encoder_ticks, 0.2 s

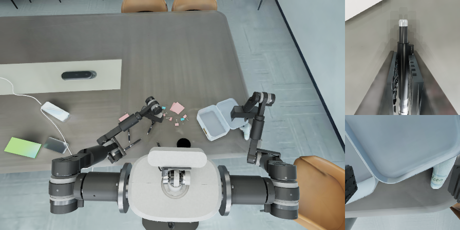R joints -69 75 100 -107 14 129 -6, 489 -422 150, 3 0 -100, 0 -100 0, 80. L joints -117 -97 143 -77 -18 98 -32, 520 140 19, 0 -2 -100, -37 -93 2, 9. Camera -109 20 1345, 46 -1 -89, 2 -100 2
1268,2906,3180,825,2204,3520,1983,80,720,947,3671,1170,1843,3162,1683,9

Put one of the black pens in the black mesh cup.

1268,2906,3180,825,2204,3520,1983,80,721,949,3669,1118,1808,3188,1714,0
